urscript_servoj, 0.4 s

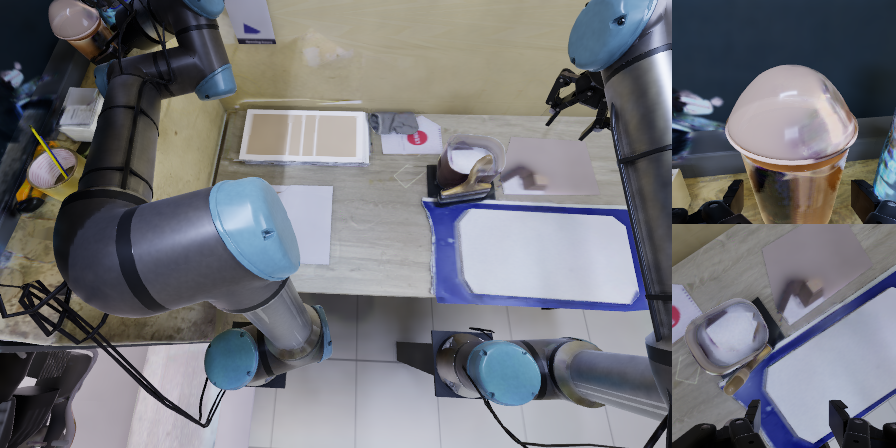R joints -86 -87 -83 -104 88 -141, 458 -381 385, -7 -3 -100, -56 -83 7, 60. L joints -71 -105 -90 -34 144 -222, 603 568 429, 11 89 -44, 99 -12 -1, 88. Camera 51 46 894, 35 4 -94, 4 -100 -2
servoj([-1.4932, -1.5241, -1.4428, -1.8136, 1.5428, -2.4628]) # right
rq_move(81) # right
servoj([-1.2442, -1.8239, -1.5716, -0.5943, 2.5107, -3.8739]) # left
rq_move(0) # left

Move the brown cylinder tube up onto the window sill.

rq_move(80) # right
servoj([-1.4172, -1.7222, -1.4944, -1.0543, 2.5484, -4.1904]) # left
